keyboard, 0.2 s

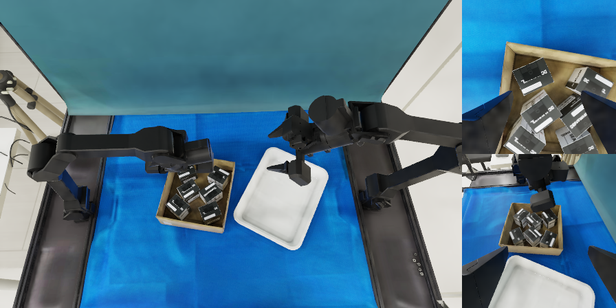R 97 641 328, -78 63 6, 9 1 100, 86. L -143 802 365, 6 95 31, 100 -6 -1, 71. Camera 940, -1 89 45, 100 1 0

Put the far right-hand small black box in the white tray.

L> a8 f19 w9 i2 q13 j3 x2
